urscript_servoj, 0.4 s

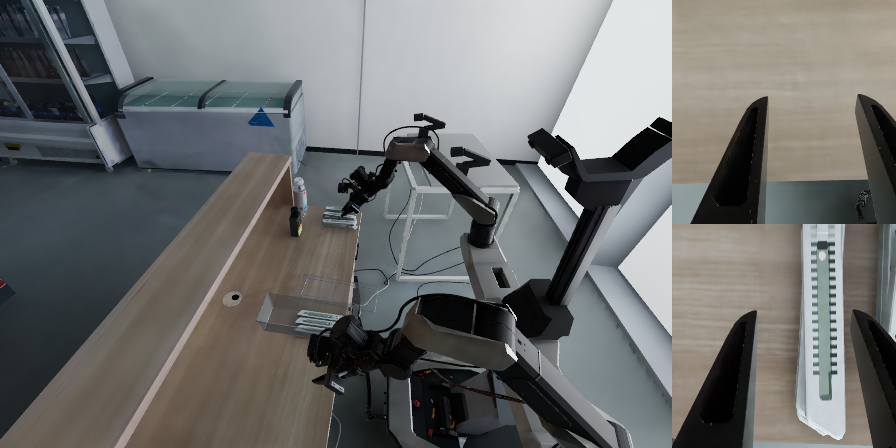R joints -23 139 -73 -24 16 -16, 499 -501 96, 66 0 -75, 0 -100 0, 35. L joints -18 133 -64 -31 12 -9, 500 204 136, 71 -4 -70, -6 -100 0, 33. Camera 422 538 864, 8 -78 -62, -99 -11 0
servoj([-0.3957, 2.4302, -1.2660, -0.4160, 0.2866, -0.2822]) # right
rq_move(172) # right
servoj([-0.3197, 2.3200, -1.1191, -0.5368, 0.2070, -0.1570]) # left
rq_move(176) # left

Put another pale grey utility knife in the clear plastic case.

servoj([-0.4242, 2.4652, -1.2964, -0.4086, 0.3069, -0.3009]) # right
rq_move(170) # right
rq_move(174) # left
